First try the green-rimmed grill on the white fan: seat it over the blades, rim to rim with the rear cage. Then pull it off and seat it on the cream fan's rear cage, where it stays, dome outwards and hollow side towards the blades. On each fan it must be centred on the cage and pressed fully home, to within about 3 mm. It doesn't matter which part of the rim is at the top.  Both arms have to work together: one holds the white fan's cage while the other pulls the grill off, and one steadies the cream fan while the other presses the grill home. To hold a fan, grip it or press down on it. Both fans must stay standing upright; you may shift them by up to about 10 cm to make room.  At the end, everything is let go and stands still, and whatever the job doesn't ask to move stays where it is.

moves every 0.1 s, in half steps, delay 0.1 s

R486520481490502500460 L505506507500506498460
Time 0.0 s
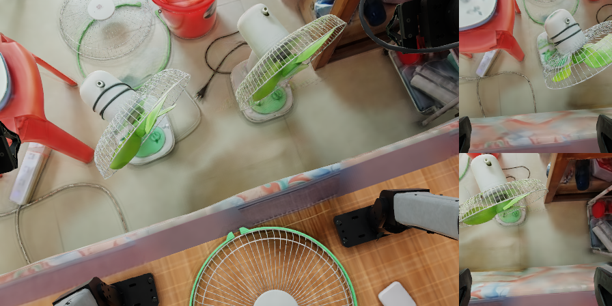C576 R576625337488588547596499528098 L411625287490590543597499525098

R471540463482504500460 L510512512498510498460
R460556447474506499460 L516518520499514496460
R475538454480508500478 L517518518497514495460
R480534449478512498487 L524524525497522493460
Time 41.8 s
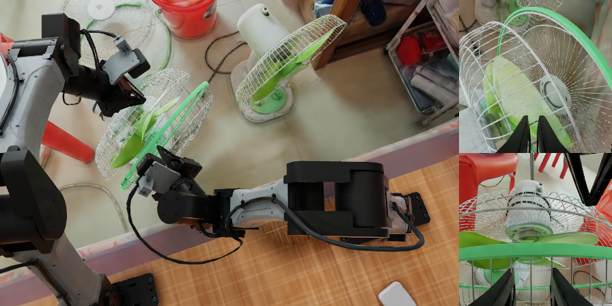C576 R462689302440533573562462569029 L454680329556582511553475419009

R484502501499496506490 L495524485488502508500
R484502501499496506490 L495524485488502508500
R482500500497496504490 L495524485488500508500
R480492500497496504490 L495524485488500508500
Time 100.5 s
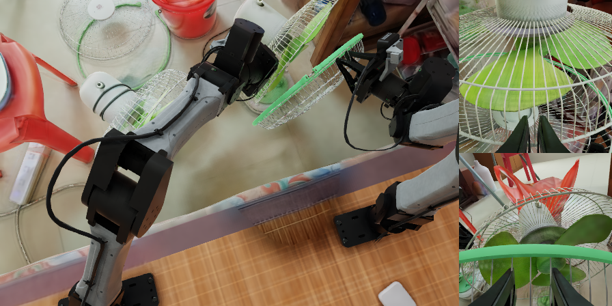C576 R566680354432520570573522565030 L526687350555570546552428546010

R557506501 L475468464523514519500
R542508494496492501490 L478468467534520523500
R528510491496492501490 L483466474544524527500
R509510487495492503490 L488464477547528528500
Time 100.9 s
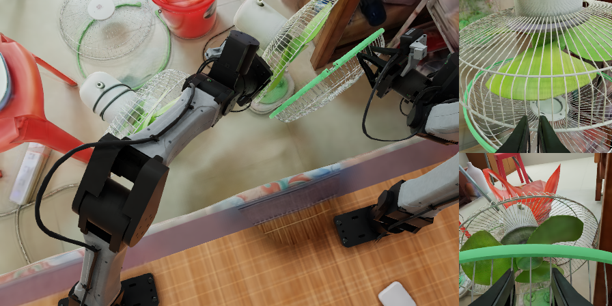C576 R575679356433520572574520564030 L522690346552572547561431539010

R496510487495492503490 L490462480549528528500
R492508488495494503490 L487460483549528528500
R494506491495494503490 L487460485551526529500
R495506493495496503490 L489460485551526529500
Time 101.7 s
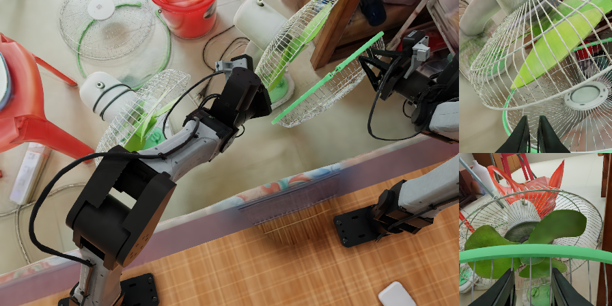C576 R575681355430520569572522566030 L521695338546566559584445496010

L493462493551528529500
L495464495553528529500
L497466495553528529500
L499470496551526529500
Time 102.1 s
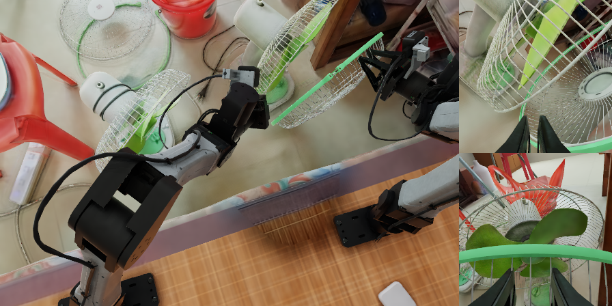C576 R575681354430520568571523566030 L520698336546560565588461475010

L499478494551526531500
L497488493549526532500
L496502491546526534500
L496514491544526533500
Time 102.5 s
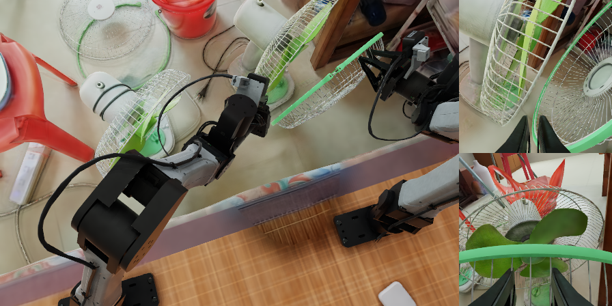C576 R575681354430520568571523566030 L521696336547551572588480456010

L496520489544526535500
L498516487544526533500
L500510488544526533500
L513508509534518523500
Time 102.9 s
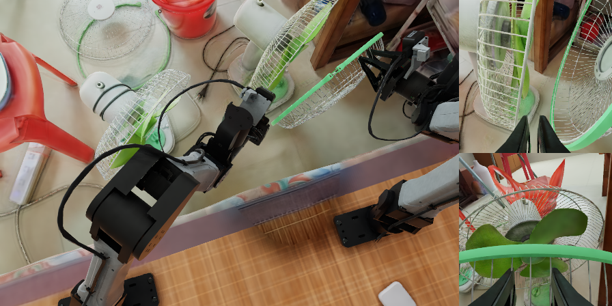C576 R575681354430520568571523566030 L521701335549544575583503444010

L525510529524512515500
L529506540515506507500
L526498544509504504500
L510494533505502503500
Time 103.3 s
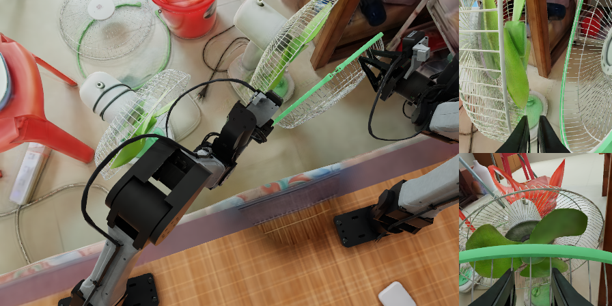C576 R575681354430520568571523566030 L525705339551540576579514440010

L495498525
L481504514499502506500
L471508511497502505500
L466506507497502505500
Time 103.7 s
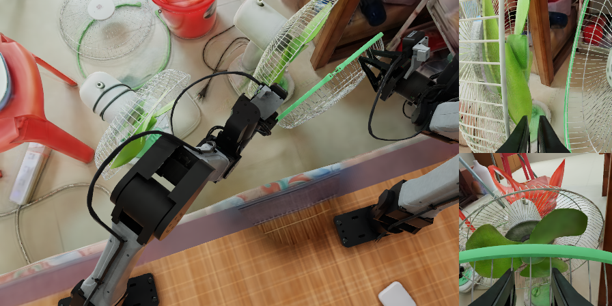C576 R575681354430520568571523566030 L526704343552537577578515440010

L462506507
L452506507499500506500
L441504509499498506500
L432502513499494506500
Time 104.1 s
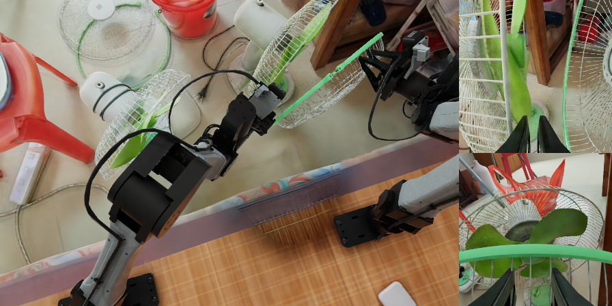C576 R575681354430520568571523566030 L525705342555538574576515437010

L429496518499492504500
L428488524502492502500
L427482528504492503500
L429476531506490501500
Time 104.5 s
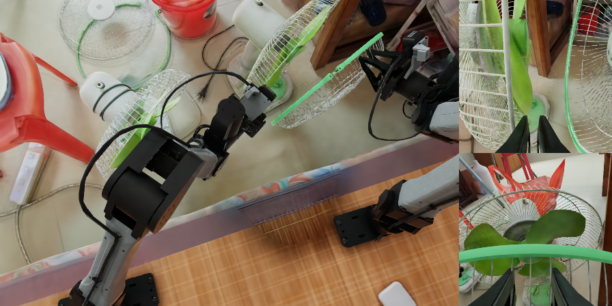C576 R575681354430520568571523566030 L520708342555541573575514435010

L431472531508490502500
L434468532508490502500
L437464530508492500500
L447462528508492500500
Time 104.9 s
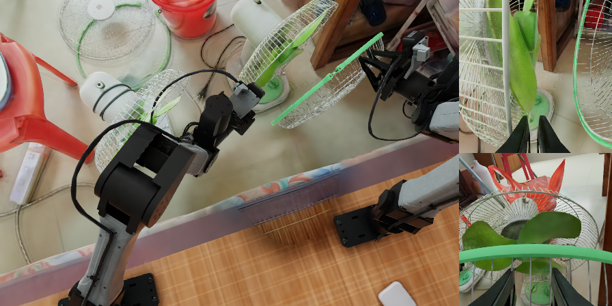C576 R575681354430520568571523566030 L514709344554542573576514436010

L450460527508492500500
L454458525510494500500
L456458524510494500500
L454458525510492500500
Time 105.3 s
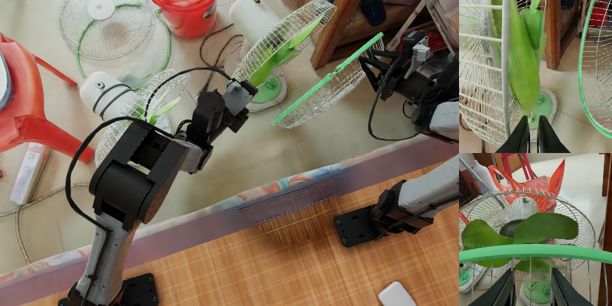C576 R575681354430520568571523566030 L511710346554543573575514436010

L454458527510492500500
L456458526510492500500
L458458526510492500500
L460458525510492500500
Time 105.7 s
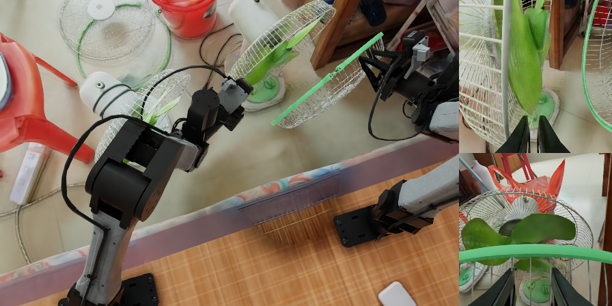C576 R575681354430520568571523566030 L508710347554542573576514436010

L465458522508492500500
L467458522508492500500
L469458520508492500500
L469458520508492500500
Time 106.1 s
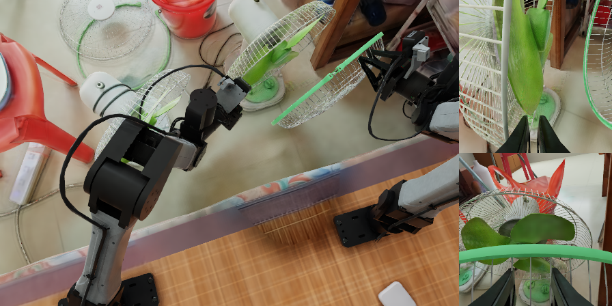C576 R575681354430520568571523566030 L508710347554542573576514436010

L469458520508492500500
L469458520508492500500
L472460519508492500500
L483462515508496500500
L496470509509498498500
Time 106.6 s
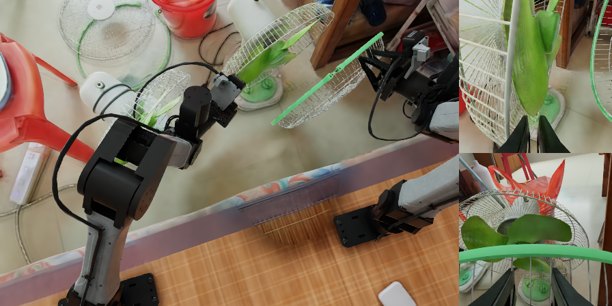C576 R575681355430520568571523566030 L504708349552542575577514438009

L505482503506500499500
L506492499
L506496499
L506496499
